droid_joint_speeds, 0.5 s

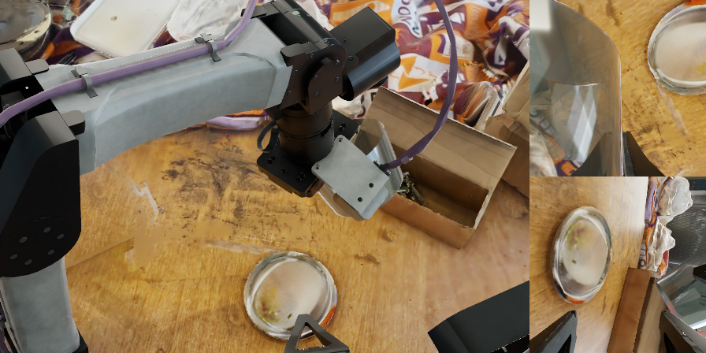R joints 120 90 32 -62 61 34, 65 -52 89, 88 23 -42, 40 11 91, 54. L joints -48 103 88 -67 1 75, 242 -43 150, 8 -12 -99, -83 53 -14, 6. Camera -136 -28 760, 53 6 -85, 11 -99 0

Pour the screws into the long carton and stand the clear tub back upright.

[0.00, 0.00, 0.00, 0.00, 0.00, 0.00, 0.38, -0.07, -0.19, -0.45, 0.22, -0.64, 0.21, 1.00]
